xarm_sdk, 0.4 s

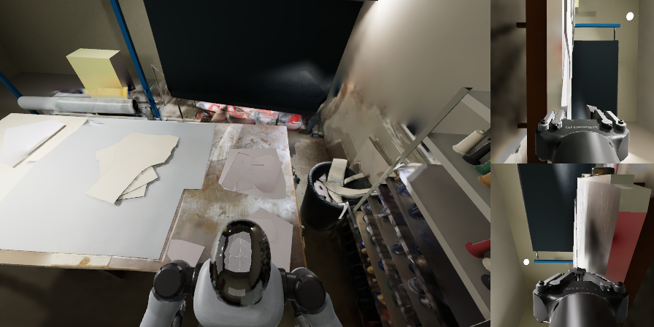R 136 -238 52, 92 40 0, -1 0 -100, 2. L 47 301 36, 100 6 0, 0 0 100, 35. Camera -130 -2 1260, 66 1 -75, 6 -100 3
right.set_servo_cartesian([135.8, -237.7, 52.0, -90.3, 0.2, -66.4])
right.set_gripper_position(15)
left.set_servo_cartesian([46.6, 301.2, 35.9, 90.2, 0.1, 93.7])
left.set_gripper_position(296)

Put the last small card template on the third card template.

right.set_servo_cartesian([144.4, -237.9, 63.7, -89.7, 0.1, -66.3])
right.set_gripper_position(0)
left.set_servo_cartesian([46.5, 301.2, 34.6, 90.3, -0.1, 93.8])
left.set_gripper_position(299)
